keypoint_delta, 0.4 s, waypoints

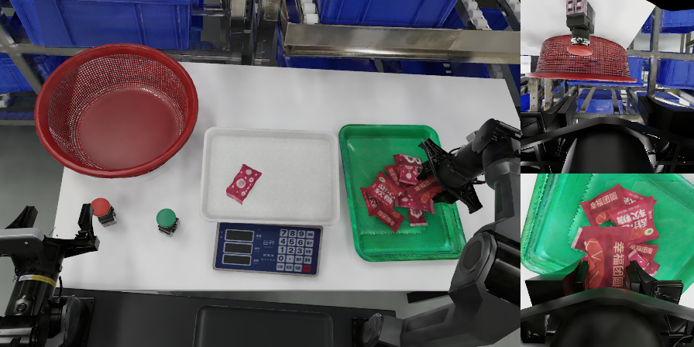R 435 723 308, 0 100 5, -51 -5 86, 38. L -301 708 221, -5 30 95, -100 5 -7, 86. Camera 857, 9 91 41, 100 -10 0

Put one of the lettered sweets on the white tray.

R501494498500499502506502494
